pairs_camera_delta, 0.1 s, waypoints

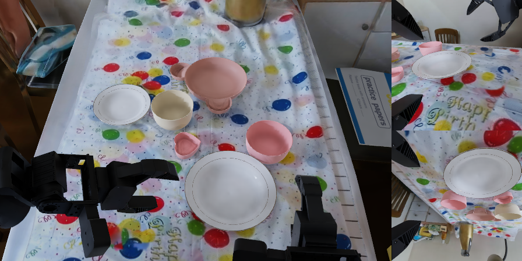R 192 127 658, 9 -35 93, -1 -94 -35, 94. L -47 117 708, 83 13 54, -49 64 59, 94. Camera 699, 0 -64 -77

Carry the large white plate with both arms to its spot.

R: position x=-77 y=+57 z=-4 rotation rx=-1.2 ry=-6.3 rz=-14.2 | L: position x=+0 y=+0 z=+0 rotation rx=+0.1 ry=+0.1 rz=+0.0
